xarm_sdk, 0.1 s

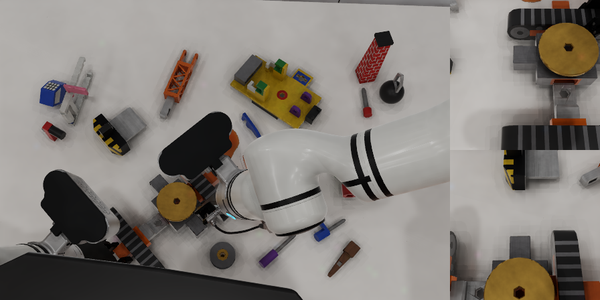R 309 -27 32, 26 22 -94, 64 -77 0, 24. L 229 122 27, 22 -26 -94, -76 -65 0, 22. Camera 97 -34 756, 38 -2 -93, -4 -100 0
right.set_servo_cartesian([308.7, -27.1, 31.7, -179.8, -19.9, 39.7])
right.set_gripper_position(318)
left.set_servo_cartesian([228.6, 121.7, 26.8, -180.0, -20.1, -49.6])
left.set_gripper_position(293)

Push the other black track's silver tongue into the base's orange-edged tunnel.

right.set_servo_cartesian([308.6, -26.8, 31.9, -179.7, -19.9, 39.6])
right.set_gripper_position(175)
left.set_servo_cartesian([232.2, 116.7, 26.4, -180.0, -20.2, -49.6])
left.set_gripper_position(145)
